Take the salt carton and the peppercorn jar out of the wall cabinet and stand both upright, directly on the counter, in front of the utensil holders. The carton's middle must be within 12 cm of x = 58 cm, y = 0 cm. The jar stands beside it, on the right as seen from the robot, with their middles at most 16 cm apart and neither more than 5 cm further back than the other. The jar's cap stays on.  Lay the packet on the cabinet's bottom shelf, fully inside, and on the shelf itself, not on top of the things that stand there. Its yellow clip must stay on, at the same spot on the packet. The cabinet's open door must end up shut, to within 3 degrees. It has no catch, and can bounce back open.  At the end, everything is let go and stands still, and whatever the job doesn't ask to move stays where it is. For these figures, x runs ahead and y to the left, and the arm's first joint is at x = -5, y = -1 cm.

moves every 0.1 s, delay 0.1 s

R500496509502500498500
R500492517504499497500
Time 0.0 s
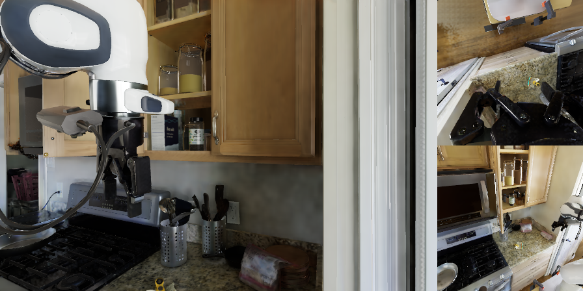C501 R460536351493598516425484565088e373470262

R500486531507499494500
R499482542509498493500
R498478548510498492500
R497483537508499494500
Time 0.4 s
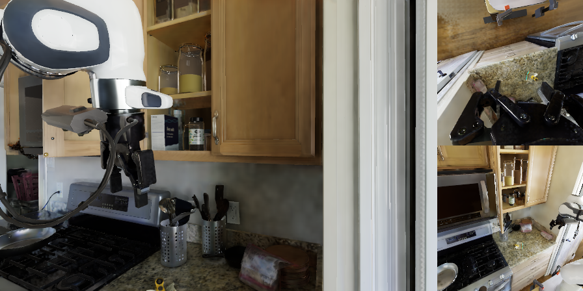C501 R460533359499598522423485562088e373470262

R498482537508500494500
R499480540509500494500
R499477546510500493500
R499481538508500495500
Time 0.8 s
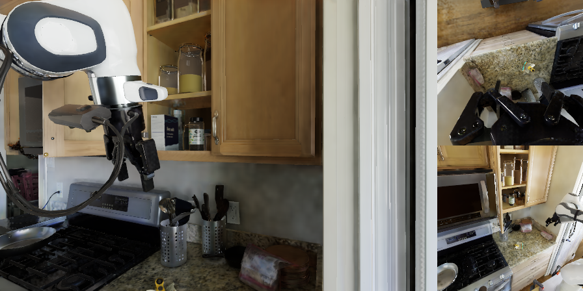C501 R460528370506595530421487559088e374470262

R499481540508500495500
R500480542509499494500
R500478548510499493500
R500482539508500495500
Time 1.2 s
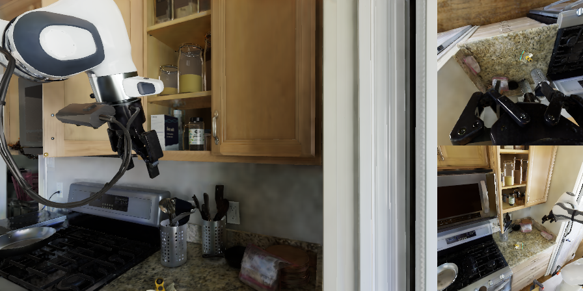C501 R460523381513592538419488557088e375469263

R499482540508500495500
R500480543508499494500
R500477548509499493500
R499482540508499495500
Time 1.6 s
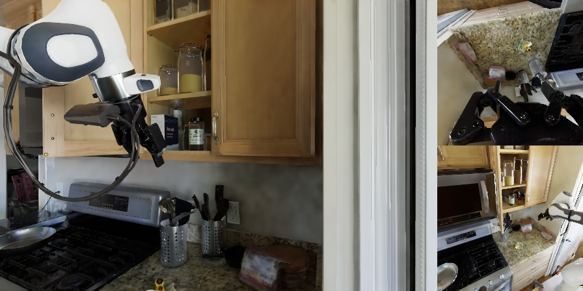C501 R460518391519587545417490555088e377467265

R500482541508499495500
R500481543509499495500
R500478548510499494500
R499482540508500496500
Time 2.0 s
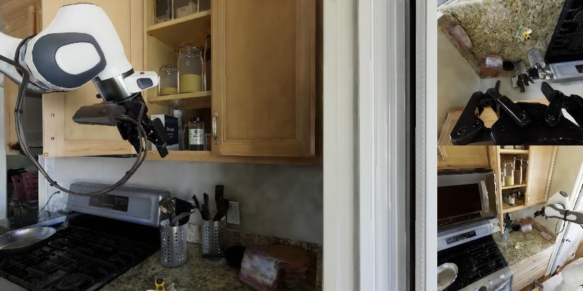C501 R460513403524582552415492553088e379466269

R499482541508499495500
R500480544509499495500
R500477548510499493500
R500482540508499495500
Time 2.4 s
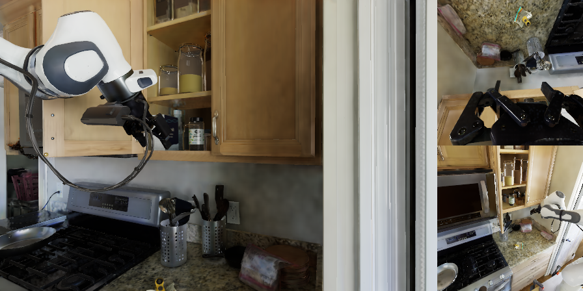C501 R460508414529575560414493551088e380464274

R501482542507499495500
R502480544508499494500
R502477548509499493500
R501482540507500494500
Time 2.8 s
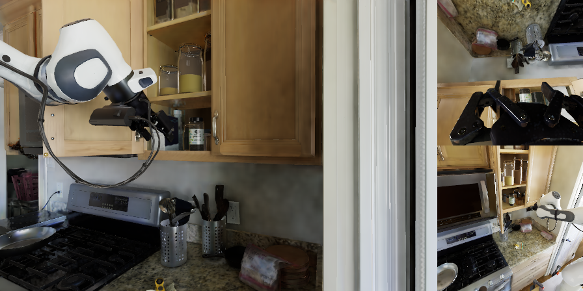C501 R460503423532569565413494549088e382463279

R503483541507500494500
R505482544508500493500
R507479548509500492500
R508484539506500494500
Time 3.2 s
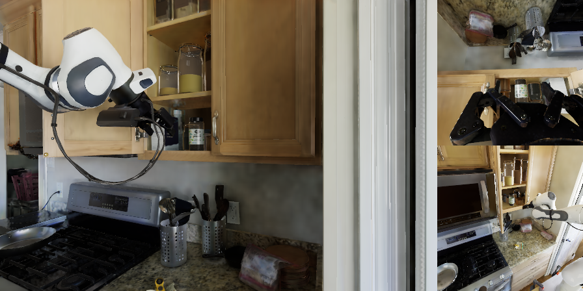C501 R459497436536560572412496547088e385461286

R511486540506500495500
R514484543506501494500
R515482548507501494500
R513487539505501495500
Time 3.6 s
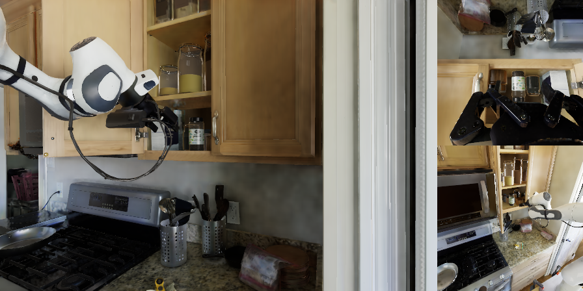C501 R460494447538553576411499546088e388460295

R515489541505500497500
R516489539505500497500
R517488539505501497500
R515489536504501497500
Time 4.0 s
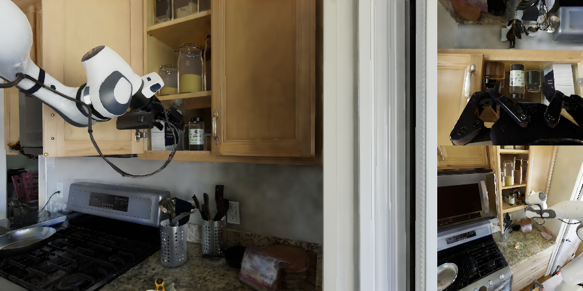C501 R463491457540548578411500546088e392461304

R514490532504501498500
R513491527504500499500
R511492522503500499500
R510493519
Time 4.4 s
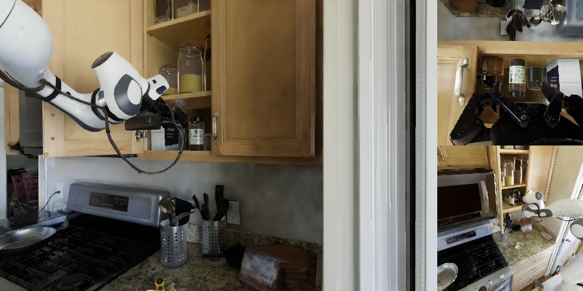C501 R466490465541545579411500546088e396462310

R508493516
R508494515
R508495514502501499500
R508495514
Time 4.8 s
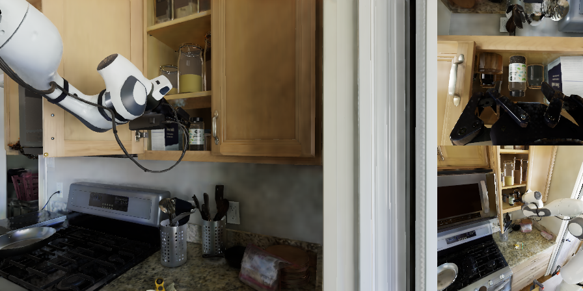C501 R467489469541544580411500546088e398463313

R507496511
R506496508
R505496506
R505496504
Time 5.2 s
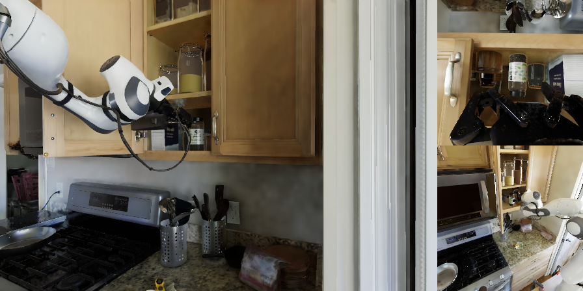C501 R468489471542543580411500546088e400463315

R504497503
R502499502
hold
hold
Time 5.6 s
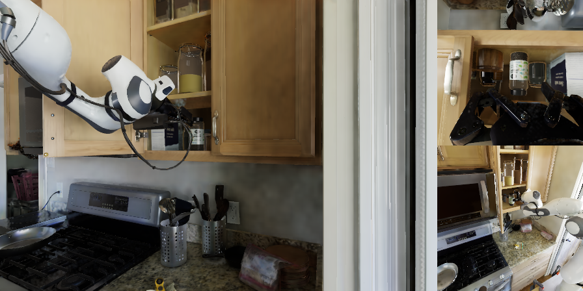C501 R469488472542543580411500546088e401463316

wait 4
R502501505
R504502510
R509504523
R514506535500499500500
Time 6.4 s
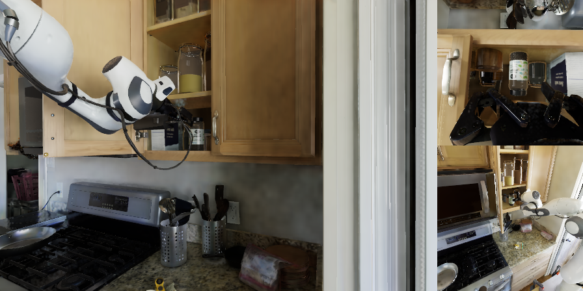C501 R469488473542542580411500546088e402464318

R518507545
R519508551
R517507549499498500500
R514505547
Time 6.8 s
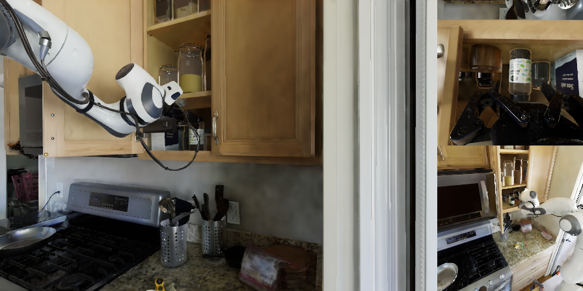C501 R474490483542542581411500546088e408468326

R511503540
R509501534
R508500530
R506500528498498498500
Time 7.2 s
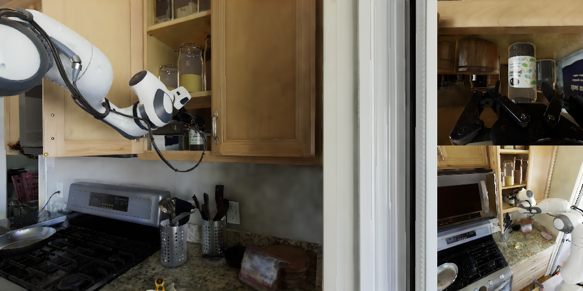C501 R479491491541542581411498546088e413473334

R504500524498498498500
R502501521498498498500
R499501515498498498500
R497501511498498498500
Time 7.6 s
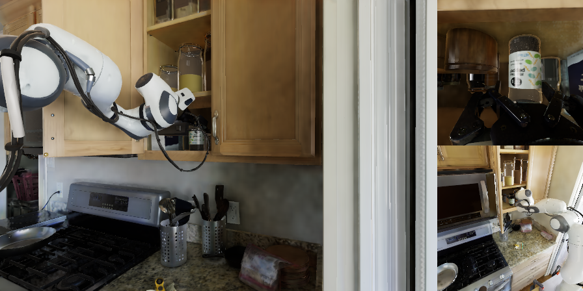C501 R482491497541542581411498546088e416478339

R495501508498498498500
R494502506497498498500
R494502505497498498460
R494503504497498498460
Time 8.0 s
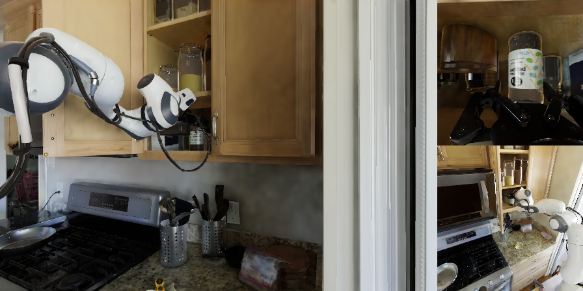C501 R483491499541541581411497546088e417479341

R495502504498499499460
R497502502499499500460
R499501501499500500460
R501501500499500500460
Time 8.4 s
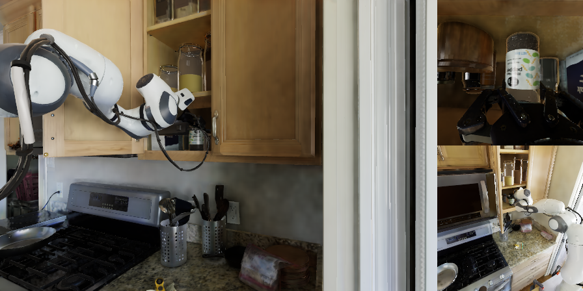C501 R481491500540542581411500545066e416479341

R501501500500500500460
hold
hold
hold
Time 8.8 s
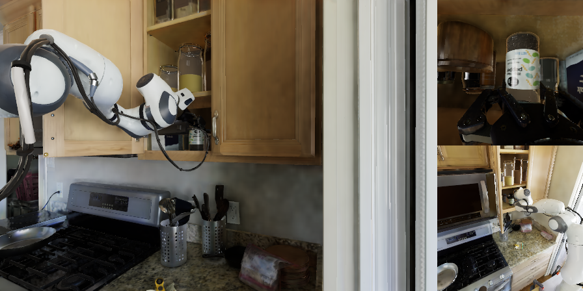C501 R481491500540542581411500545066e416479342

hold
R501499499
R500497499
R500491498
R499485497
R499482496
R498480496
R498482496
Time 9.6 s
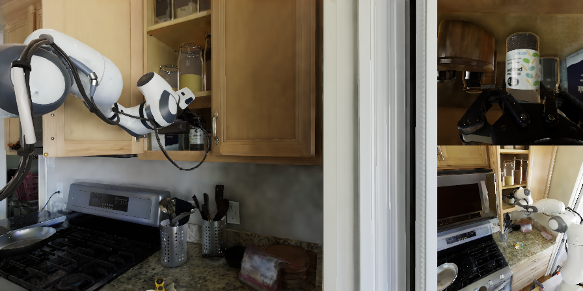C501 R481490500540543581411500545066e416479342

R497485497
R496487497
R496489497
R495489497
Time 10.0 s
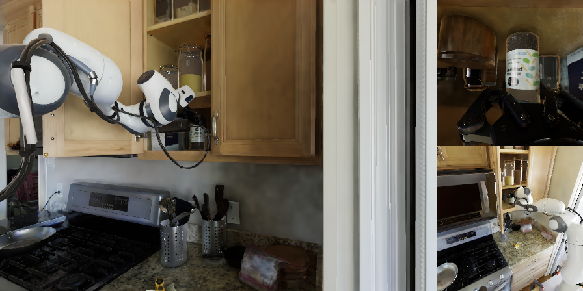C501 R482489500541543581411500545066e416479342

R495489497
R496490497
R498493496
R500496496
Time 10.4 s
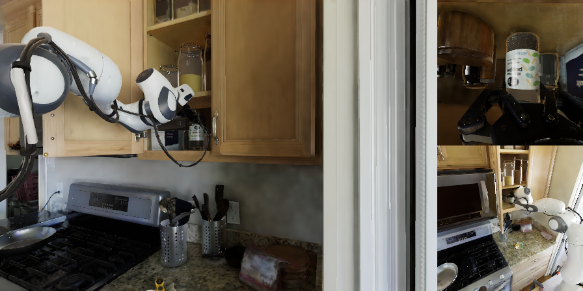C501 R480486500540542581410500544066e416479341

R501499497
R501502498
R501503499
R500503499
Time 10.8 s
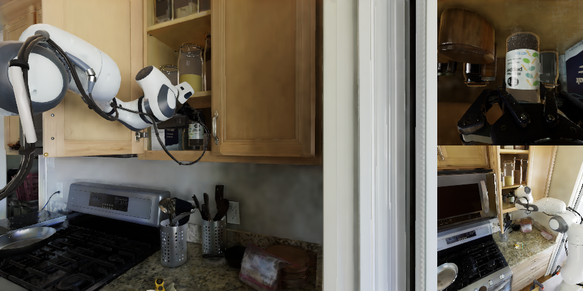C501 R481485499540542581411500545066e416479341

R499503499
R499503500
R499502500
hold
hold
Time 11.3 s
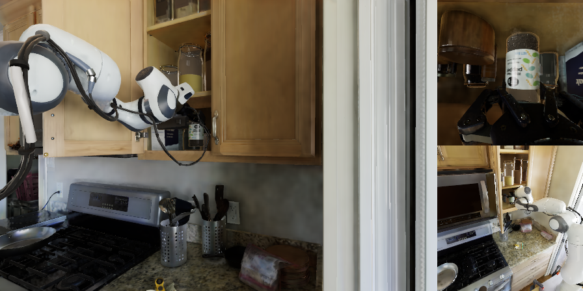C501 R481486499540542581411500545066e416478341

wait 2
R497499493
R494499487
R487498474
R482498462
R482498462
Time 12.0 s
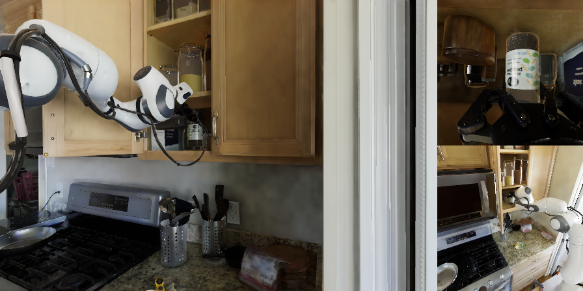C501 R479486496540542581410500544066e414476338

R480499456
R478500452500500502490
R480501454
R479502452499496501490
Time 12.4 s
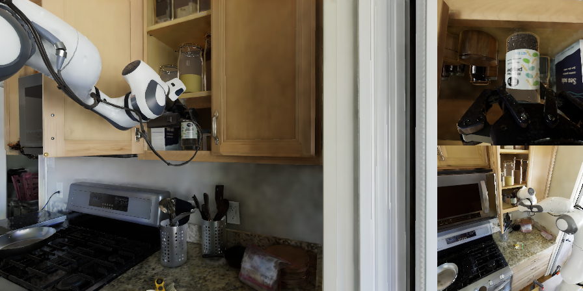C501 R474485488540542581410501544066e409470330

R479503450498494501490
R480503449498492500490
R482507448497492499490
R484511448498491499490
